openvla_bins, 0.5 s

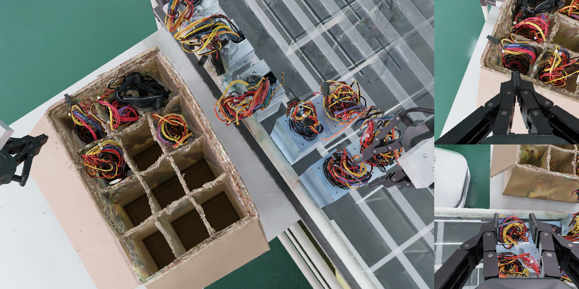R 241 43 862, -53 37 76, -56 -83 0, 38. L -318 -7 978, 41 -35 84, 78 61 -14, 0. Camera 1305, 0 -20 -98

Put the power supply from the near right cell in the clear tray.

128 128 128 128 128 128 102 128 128 128 128 128 128 0
